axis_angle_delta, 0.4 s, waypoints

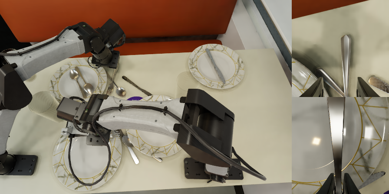R 101 32 76, 1 23 -97, 100 2 1, 12. L 413 28 65, 32 -2 -95, -14 -99 -3, 38. Camera -47 -145 688, 44 2 -90, 2 -100 -2

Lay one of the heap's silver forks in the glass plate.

right position: -4.2 2.7 -1.9; rotation: 0.04 0.06 1.00 12.2; gripper: 0.0
left position: 0.1 -1.2 0.7; rotation: -0.65 -0.25 -0.71 2.3; gripper: 3.8
